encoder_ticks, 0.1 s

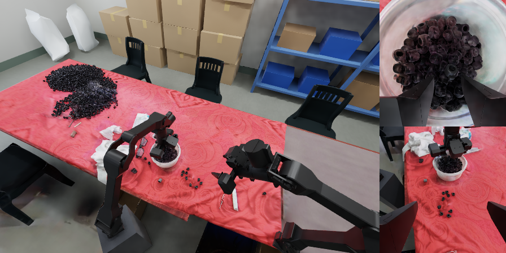R joints 0 71 74 -43 0 -1, 191 -59 298, 41 66 -64, 85 -52 1, 86. L joints 30 122 101 -70 1 80, 375 212 80, -2 -1 -100, -98 21 2, 32. Camera -116 49 851, 66 3 -75, 8 -100 3
2050,2855,2894,1561,2044,2039,86,2387,3438,3198,1249,2061,2964,32

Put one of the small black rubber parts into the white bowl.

2050,2855,2894,1561,2044,2039,86,2376,3428,3219,1221,2061,2963,31
